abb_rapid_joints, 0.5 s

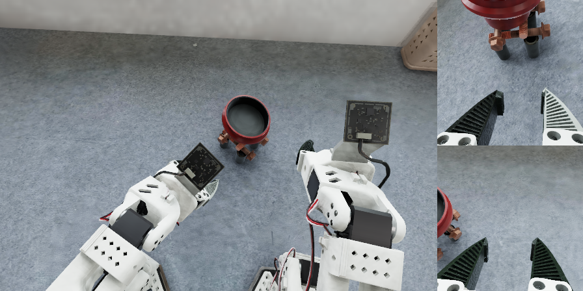R joints 9 -61 48 56 -81, 184 -157 133, 72 -14 -68, -11 -99 9, 30. L joints 28 -61 72 33 -102, 157 14 71, 61 -36 -70, -65 -74 -18, 29. Camera 42 -2 451, 41 -1 -91, 3 -100 2
T_ROB_R: MoveAbsJ [9.5,-61.0,47.6,56.1,-81.2], vmax, fine, tool0;
T_ROB_R: g_MoveTo 29.6;
T_ROB_L: MoveAbsJ [27.9,-60.7,72.0,33.5,-102.2], vmax, fine, tool0;
T_ROB_L: g_MoveTo 29.4;

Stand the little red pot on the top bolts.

Stop;
